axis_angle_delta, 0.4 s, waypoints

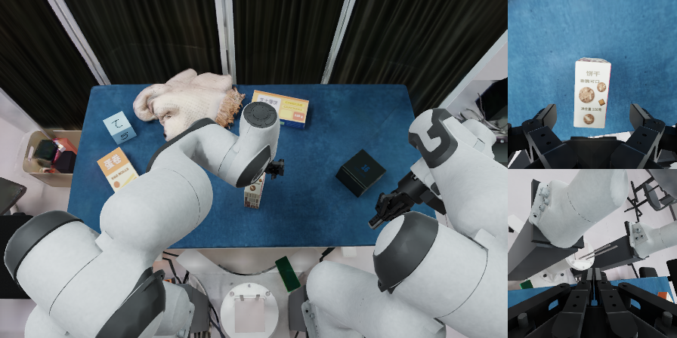R 198 -332 229, -50 61 -61, 11 74 66, 2. L 348 -24 191, 0 1 -100, -14 -99 -1, 85. Camera -43 -3 1177, 38 -1 -92, -1 -100 1

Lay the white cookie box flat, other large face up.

right position: -0.2 0.2 -0.1; rotation: 0.72 0.67 0.17 0.3; gripper: 0.0
left position: 0.7 0.2 -4.3; rotation: -0.10 0.07 -0.99 3.8; gripper: 8.5
